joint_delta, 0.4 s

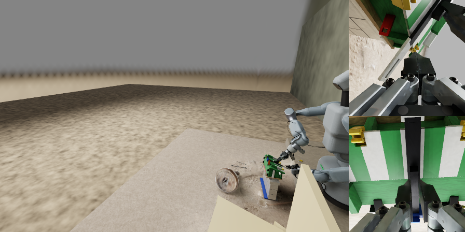R joints 9 77 -91 105 -61 -19 -71, 403 48 323, 57 9 -82, -15 99 0, 10. L joints 94 -67 -13 -95 -97 19 18, 322 46 297, 72 -65 -25, 28 -6 96, 0. Camera 602 1836 1219, 44 -86 -28, -89 -45 0

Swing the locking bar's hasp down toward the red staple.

R492496507500490506494490 L483492508520505501502500
